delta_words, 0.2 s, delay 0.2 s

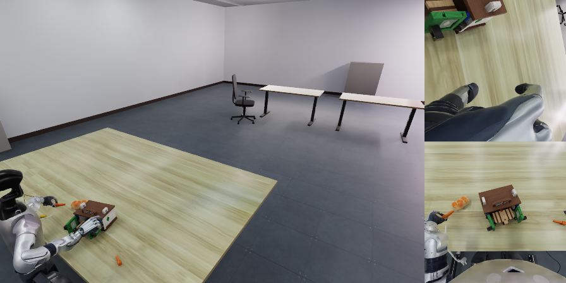R -605 895 934, 15 63 76, 55 -70 46, 42, tips -2 69 136, 0 124 134, -12 81 87, -26 81 86, -39 85 77. L -1058 1024 1242, 48 86 15, -34 3 94, 17, tips 3 82 132, 2 113 133, 12 82 88, 27 82 88, 40 85 79. Camera 1109, 0 41 91, 100 0 0

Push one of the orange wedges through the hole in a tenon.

R right 0 tipaway 0 open 3t500500500i500499500m500500500r500500500 L right 50 up 15 near 10 tipaway 1 cw 13 close 17t500500500i500500500m500500500r500500500l500500500
